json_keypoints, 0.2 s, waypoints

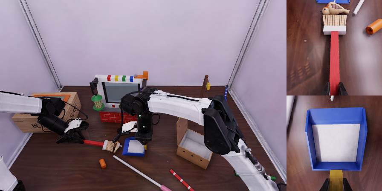R 264 -9 60, 1 2 -100, 100 -6 0, 20. L 278 274 40, -4 -64 -77, -100 6 1, 13. Camera -158 -20 663, 77 2 -64, 2 -100 -1
{"right": {"points": [262.8, -11.5, 179.7, 243.7, -7.5, 59.7, 283.5, -9.9, 59.9]}, "left": {"points": [283.3, 351.3, 132.1, 261.3, 275.2, 40.5, 294.7, 273.3, 40.2]}}

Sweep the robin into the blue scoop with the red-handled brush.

{"right": {"points": [261.4, -10.3, 179.3, 252.9, -6.8, 59.2, 272.9, -7.9, 59.4]}, "left": {"points": [288.7, 331.9, 141.7, 274.4, 254.8, 50.3, 294.4, 253.6, 50.4]}}
